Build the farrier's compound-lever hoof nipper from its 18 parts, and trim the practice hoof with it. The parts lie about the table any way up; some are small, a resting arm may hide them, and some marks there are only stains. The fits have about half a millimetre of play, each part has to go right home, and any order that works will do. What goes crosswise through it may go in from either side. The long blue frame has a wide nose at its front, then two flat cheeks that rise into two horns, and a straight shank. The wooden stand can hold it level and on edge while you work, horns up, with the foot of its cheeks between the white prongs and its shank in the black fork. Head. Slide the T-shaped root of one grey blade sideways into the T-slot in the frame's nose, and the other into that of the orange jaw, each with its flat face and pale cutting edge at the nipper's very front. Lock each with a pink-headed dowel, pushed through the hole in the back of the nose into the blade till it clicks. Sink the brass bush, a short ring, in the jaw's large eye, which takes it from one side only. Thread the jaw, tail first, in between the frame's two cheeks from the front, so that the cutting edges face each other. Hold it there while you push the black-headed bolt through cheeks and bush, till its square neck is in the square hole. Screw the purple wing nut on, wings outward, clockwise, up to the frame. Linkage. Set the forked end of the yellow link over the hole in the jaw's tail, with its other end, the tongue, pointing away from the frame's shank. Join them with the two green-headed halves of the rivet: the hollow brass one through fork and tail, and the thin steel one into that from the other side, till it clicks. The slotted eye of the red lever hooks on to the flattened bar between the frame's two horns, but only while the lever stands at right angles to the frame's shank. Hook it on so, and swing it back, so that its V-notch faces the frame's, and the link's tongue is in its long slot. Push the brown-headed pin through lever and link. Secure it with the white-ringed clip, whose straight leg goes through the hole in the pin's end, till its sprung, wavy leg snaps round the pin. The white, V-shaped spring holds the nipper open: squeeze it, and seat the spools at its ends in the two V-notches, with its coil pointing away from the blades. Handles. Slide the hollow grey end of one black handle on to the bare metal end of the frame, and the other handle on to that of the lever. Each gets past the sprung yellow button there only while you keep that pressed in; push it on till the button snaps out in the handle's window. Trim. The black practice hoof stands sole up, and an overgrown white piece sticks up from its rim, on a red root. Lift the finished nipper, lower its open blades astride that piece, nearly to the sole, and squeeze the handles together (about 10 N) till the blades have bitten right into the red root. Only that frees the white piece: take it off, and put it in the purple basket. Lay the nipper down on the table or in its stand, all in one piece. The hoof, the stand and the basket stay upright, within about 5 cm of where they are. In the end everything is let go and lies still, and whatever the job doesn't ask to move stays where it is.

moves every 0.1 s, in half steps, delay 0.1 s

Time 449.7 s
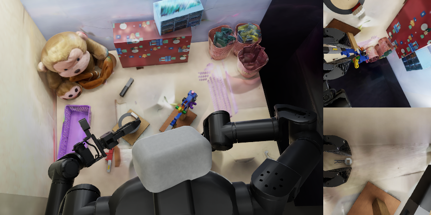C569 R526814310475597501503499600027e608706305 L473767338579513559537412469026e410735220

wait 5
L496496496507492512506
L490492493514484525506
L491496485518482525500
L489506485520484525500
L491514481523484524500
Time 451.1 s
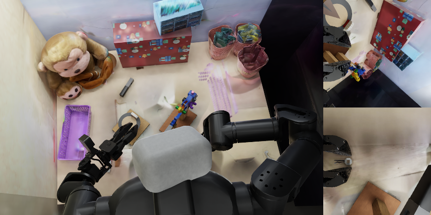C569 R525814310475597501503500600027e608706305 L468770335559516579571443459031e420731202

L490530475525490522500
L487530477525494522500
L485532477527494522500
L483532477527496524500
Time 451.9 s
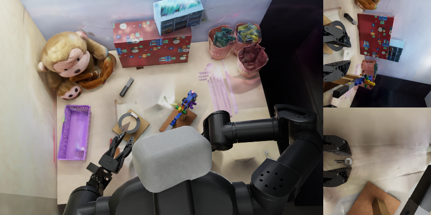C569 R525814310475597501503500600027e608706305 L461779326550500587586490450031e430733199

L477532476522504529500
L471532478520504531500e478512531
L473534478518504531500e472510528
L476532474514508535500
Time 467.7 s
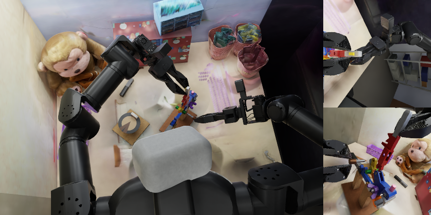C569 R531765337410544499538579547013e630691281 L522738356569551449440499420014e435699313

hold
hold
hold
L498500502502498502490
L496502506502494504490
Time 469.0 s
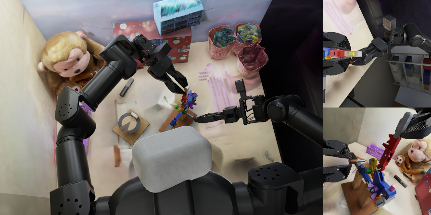C569 R531765337410544499538579547013e630691281 L522739356569553451443499418014e433698313

hold
hold
hold
hold
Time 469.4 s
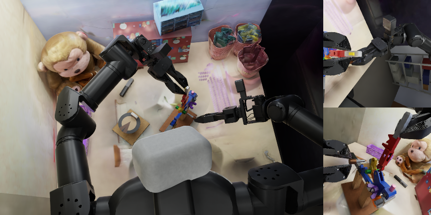C569 R531765337410544499538579547013e630691281 L522739356569552451443499418014e433698313

hold
L500500500500502498490
L500502500
hold
hold
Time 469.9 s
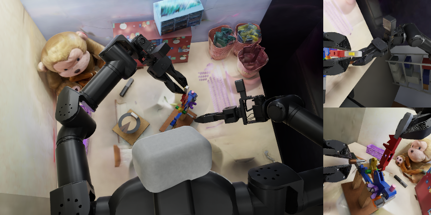C569 R531765337410544499538579547013e630691281 L521739357570552451442499418014e433698314

hold
hold
hold
L500502500
L500506500500502498490
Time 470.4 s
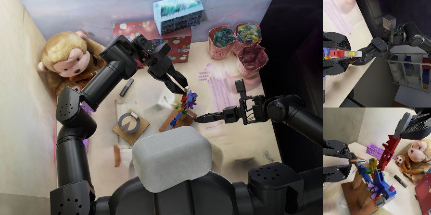C569 R531765337410544499538579547013e630691281 L522739356569552450442499418014e433698314

L498504500
L500502502
hold
hold
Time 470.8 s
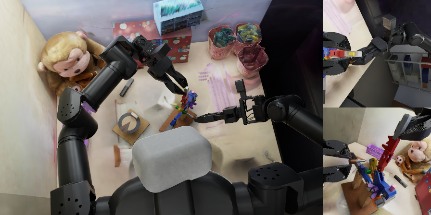C569 R531765337410544499538579547013e630691281 L522739356569551450441500419014e434698314

hold
L498502500
L498506500500500502490
L500504502
hold
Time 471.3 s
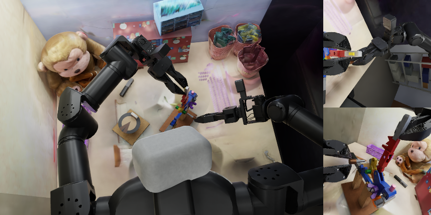C569 R531765337410544499538579547013e630691281 L522740356569552450441500419014e434698314

hold
hold
hold
L498504498
L498506498
L500504498
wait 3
L500508500
L498512500
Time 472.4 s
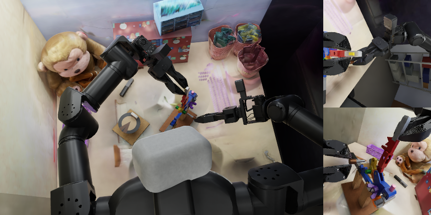C569 R531765337410544499538579547013e630691281 L522740356569552450441499419014e435698314

L498512500
L500512500
L500514500
L500512500e496494502
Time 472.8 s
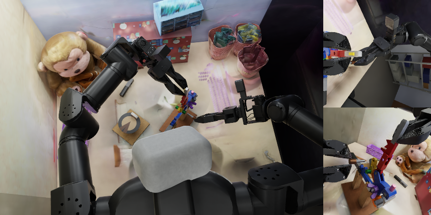C569 R531765337410544499538579547013e630691281 L521742356569552450441500419014e435699313

L500512498e494492502
L498514500
L498512500
L498508500
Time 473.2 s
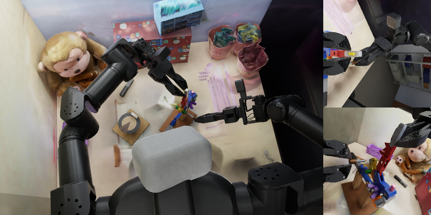C569 R531765337410544499538579547013e630691281 L522744356569552450441500419014e435698314

L500500500
hold
hold
hold
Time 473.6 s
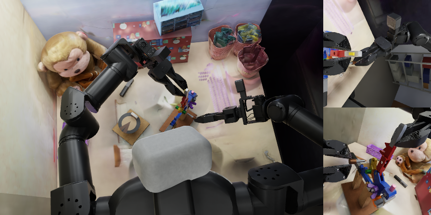C569 R531765337410544499538579547013e630691281 L522744356569552450441500419014e435699313

hold
L493502490511500491490
L487504479523500483490
L479506477525500482490
L480508475525500482490
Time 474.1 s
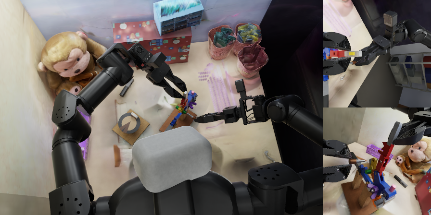C569 R531765337410544499538579547013e630691281 L520744354573551455441512420014e428701311

L487506485515500489490
L487506487513500491490
L489508485517500489490
L487508485515498487490
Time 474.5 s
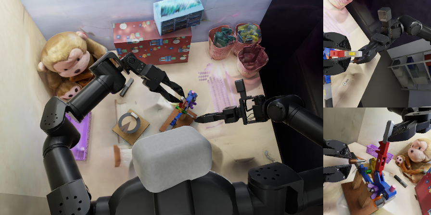C569 R531765337410544499538579547013e630691281 L518745351577550461443528423014e419704307

L491506491508500493490
L492506493506500494490
L494506494508500495490
L493506492508500495490
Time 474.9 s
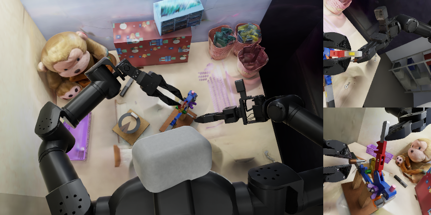C569 R531765337410544499538579547013e630691281 L517746349580548465445537425014e415706303

L493506492508500495490
L491508491508498493490
L492506493506498494490
L494504498
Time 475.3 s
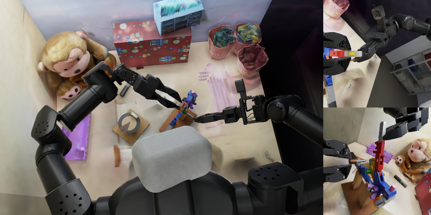C569 R531765337410544499538579547013e630691281 L516747347582547468447544428014e412707301

hold
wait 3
L493508490512500493490
L487516481523500485490
L483518479525500482490
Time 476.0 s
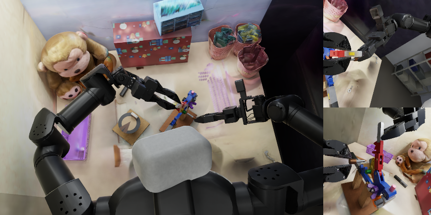C569 R531765337410544499538579547013e630691281 L515748346584545471449551431014e410709299

L485520481525500482490
L485522481523500481490
L485522483523500481490
L491514491513498489490
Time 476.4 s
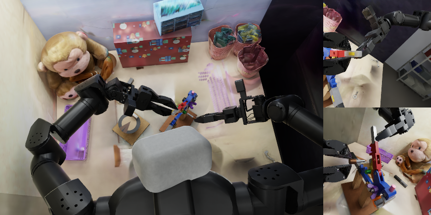C569 R531765337410544499538579547013e630691281 L512751341590538478457570444014e406713293

L490514493511498491490
L491516491517500489490
L490516493515500489490
L494508498506500494490
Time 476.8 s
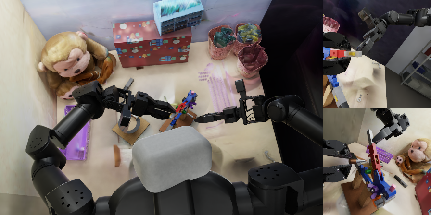C569 R531765337410544499538579547013e630691281 L510754339593533483463579452014e406716290

L496508498506500496490
L496510496508500495490
L496510498508500493490
L496512498508500493490
